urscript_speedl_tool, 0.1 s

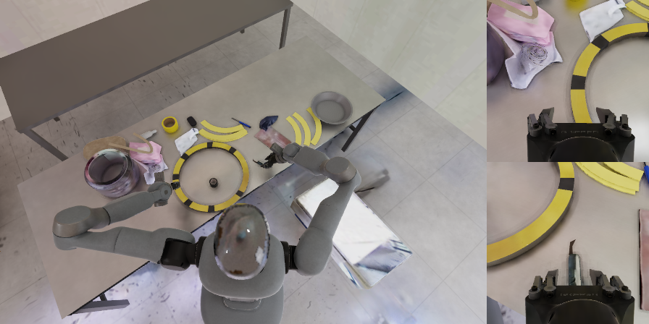R 118 1396 706, -43 87 25, 51 0 86, 52. L -402 1318 531, -11 87 48, 98 1 20, 71. Camera 1431, 0 89 45, 100 0 0

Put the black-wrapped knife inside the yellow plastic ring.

speedl(in_tool([-0.017, -0.005, 0.027, 0.05, 0.01, -0.07]), a=5) # right
rq_move(126) # right
speedl(in_tool([0.000, 0.000, 0.000, 0.00, 0.00, 0.00]), a=5) # left
rq_move(74) # left
